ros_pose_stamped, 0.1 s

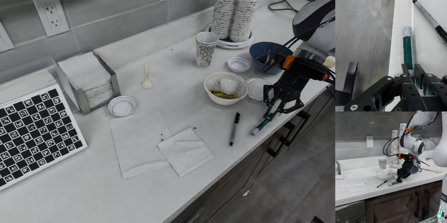R 438 32 24, -8 66 -75, 100 8 -3, 17. Camera 268 605 579, 52 -43 -74, -63 -78 1
pose: {position: {x: 0.4376, y: 0.0323, z: 0.0237}, orientation: {x: -0.637, y: -0.684, z: -0.228, w: 0.272}}
gripper: {position: 0.0167}

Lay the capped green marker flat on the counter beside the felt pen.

pose: {position: {x: 0.4533, y: 0.0291, z: 0.0235}, orientation: {x: -0.626, y: -0.694, z: -0.240, w: 0.263}}
gripper: {position: 0.0000}
